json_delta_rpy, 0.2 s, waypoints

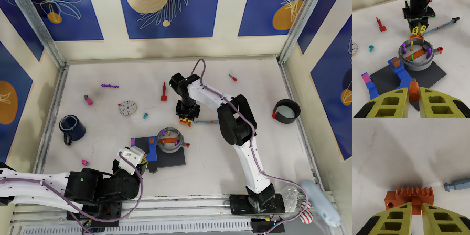R 370 -60 35, -2 2 -100, -28 -96 -1, 8. L 122 110 205, 76 -45 -48, -51 -86 0, 8. Camera -175 -7 977, 51 0 -86, -3 -100 -1

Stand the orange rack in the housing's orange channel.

{"right": {"position": {"x": -17.8, "y": 13.0, "z": 60.4}, "rotation": {"roll": 0.2, "pitch": -0.2, "yaw": 0.0}, "grip": 0.00}, "left": {"position": {"x": -0.2, "y": -0.2, "z": -0.1}, "rotation": {"roll": 0.5, "pitch": -0.1, "yaw": -0.3}, "grip": 0.00}}
